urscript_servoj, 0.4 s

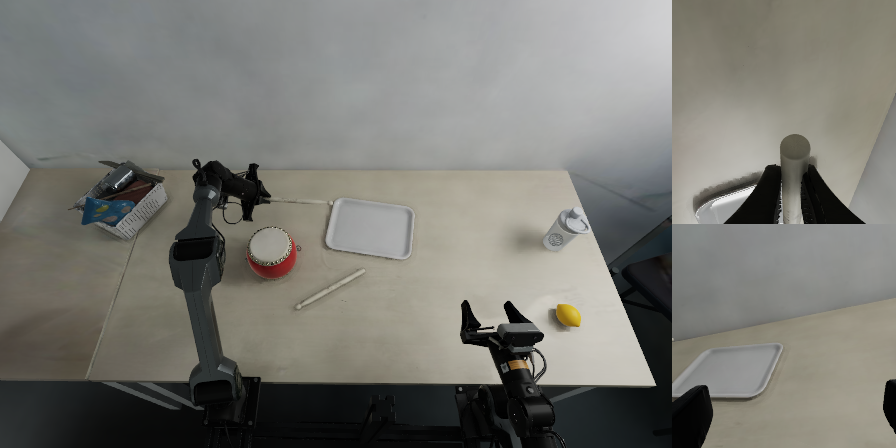R joints -1 -1 0 6 16 5, 179 -279 203, 98 13 -16, 10 -97 -20, 100. L joints 9 133 -112 -35 63 -60, 531 279 114, 32 -45 -83, 93 -3 38, 13. Camera -144 35 1022, 55 3 -84, 4 -100 -1
servoj([-0.0213, -0.0092, -0.0057, 0.0999, 0.2735, 0.0803]) # right
rq_move(0) # right
servoj([0.1565, 2.3281, -1.9497, -0.6112, 1.0934, -1.0444]) # left
rq_move(223) # left

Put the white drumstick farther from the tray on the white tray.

servoj([-0.1008, 2.3443, -2.0056, -0.5142, 1.0023, -1.3772]) # left
rq_move(255) # left
